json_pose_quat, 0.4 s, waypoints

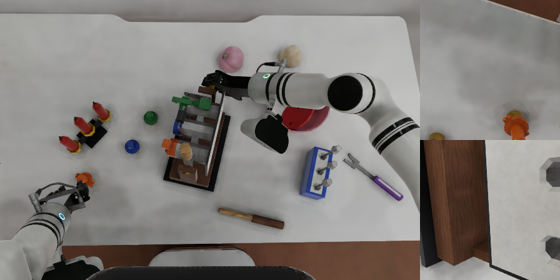R 461 -21 115, 37 62 -69, 17 69 70, 20. L 236 267 92, 46 14 -88, -29 96 0, 30. Camera 149 3 782, 27 -3 -96, -1 -100 3
{"right": {"position": [0.461, -0.021, 0.115], "rotation": [0.143, 0.150, 0.908, 0.365], "gripper": 0.020}, "left": {"position": [0.236, 0.267, 0.092], "rotation": [0.246, -0.140, 0.958, 0.038], "gripper": 0.030}}

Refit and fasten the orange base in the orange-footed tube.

{"right": {"position": [0.461, -0.022, 0.115], "rotation": [0.142, 0.149, 0.908, 0.364], "gripper": 0.000}, "left": {"position": [0.235, 0.256, 0.089], "rotation": [0.432, -0.121, 0.892, 0.056], "gripper": 0.031}}
